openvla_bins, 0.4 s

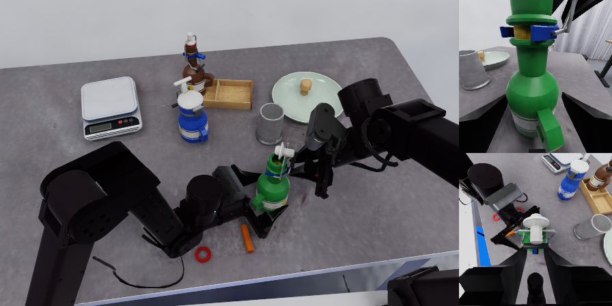R 127 27 687, -62 31 72, 27 -78 57, 29. L 92 86 772, 87 -23 44, 47 70 -54, 87. Camera 717, 0 -60 -80

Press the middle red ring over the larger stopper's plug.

128 127 128 128 128 128 87 128 128 127 128 128 128 255
